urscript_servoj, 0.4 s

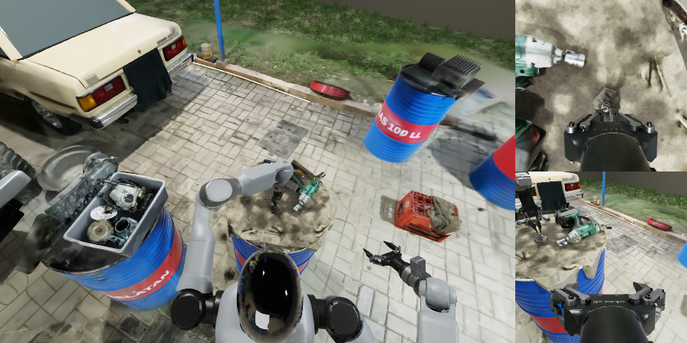R joints -142 48 111 120 54 -30 -48, 302 -479 158, 77 27 -57, 35 -94 3, 102. L joints 142 89 -88 -60 -37 22 72, 545 -60 52, 0 0 -100, -86 50 0, 12. Camera -107 26 1173, 62 2 -79, 4 -100 1
servoj([-2.4807, 0.8361, 1.9355, 2.0982, 0.9362, -0.5291, -0.8366]) # right
rq_move(0) # right
servoj([2.4793, 1.5568, -1.5350, -1.0477, -0.6444, 0.3781, 1.2606]) # left
rq_move(225) # left

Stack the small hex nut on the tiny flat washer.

servoj([2.4799, 1.5568, -1.5350, -1.0479, -0.6444, 0.3781, 1.2595]) # left
rq_move(187) # left
